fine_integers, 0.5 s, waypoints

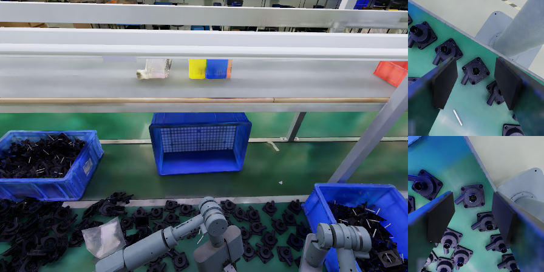R 236 -335 97, -10 -14 -99, -86 51 1, 50. L 239 -94 98, -36 -24 -90, -55 84 0, 50. Base. Camera 72 1 865, 76 -1 -65, 0 -100 2
23609,-33490,9694,14808,-25903,1100,5020,23903,-9386,9772,7776,-25993,1784,5005,0,0,0

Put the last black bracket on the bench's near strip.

done
